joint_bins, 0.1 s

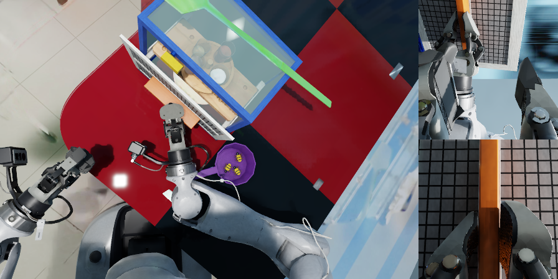R joints -63 -59 19 -101 -162 9 58, 451 -52 183, 98 18 9, -11 10 99, 15. L joints 121 -66 -91 -125 -20 -8 -30, 328 141 235, 74 -67 -1, 0 0 100, 41. Camera 297 3 846, 10 -22 -97, -2 -97 22

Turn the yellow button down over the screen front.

129 129 129 130 129 131 126 0 111 124 139 130 133 140 133 86
